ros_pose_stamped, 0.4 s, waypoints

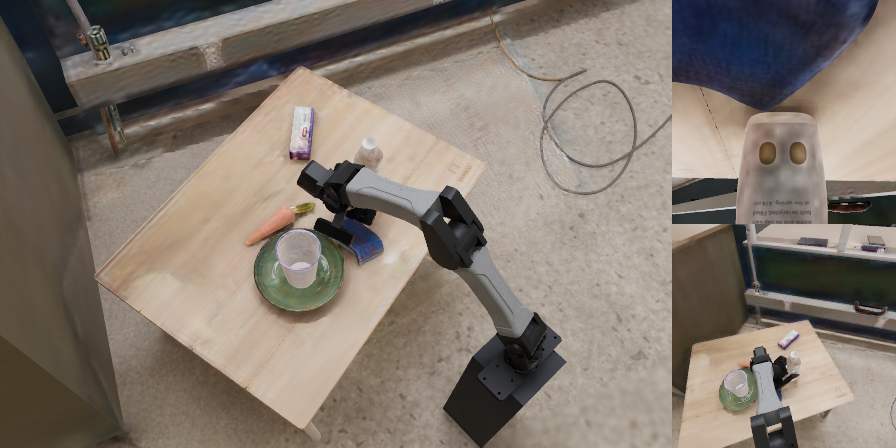R 514 -38 89, 24 -62 -75, 94 35 1, 74. Camera -65 576 1311, 37 -33 -87, -66 -75 0
pose: {position: {x: 0.5135, y: -0.0375, z: 0.0888}, orientation: {x: 0.533, y: 0.767, z: -0.200, w: 0.295}}
gripper: {position: 0.0740}

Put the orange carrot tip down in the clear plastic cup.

pose: {position: {x: 0.5078, y: -0.0271, z: 0.1798}, orientation: {x: 0.550, y: 0.773, z: -0.151, w: 0.279}}
gripper: {position: 0.0737}
